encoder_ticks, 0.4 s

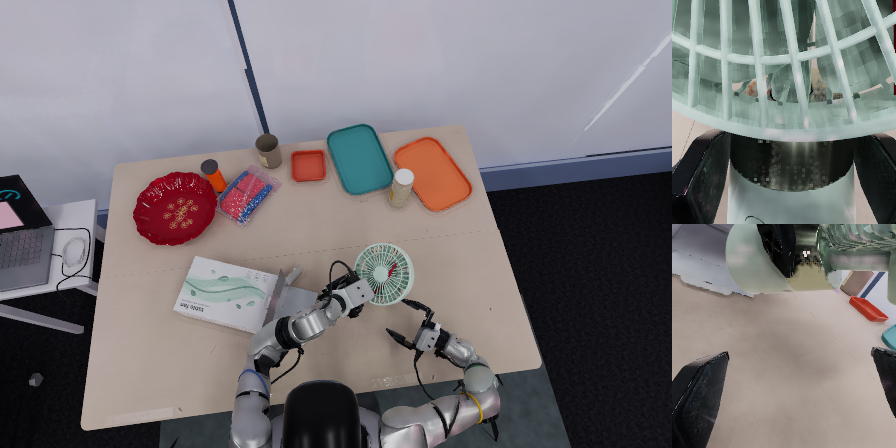R joints -37 -74 93 33 61 -83 22, 252 -179 87, 53 84 -8, 77 -44 47, 80. L joints -72 10 -36 -8 -39 93 2, 315 -75 115, 47 -45 -75, -86 -43 -29, 64. Camera 73 -32 1076, 41 0 -91, -4 -100 -1
1622,1205,3105,2422,2742,1100,2300,80,1231,2159,1642,1955,1605,3102,2076,64

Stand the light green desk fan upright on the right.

1604,1222,3122,2322,3091,1269,2601,81,1371,2094,1705,1905,1530,2981,2322,23
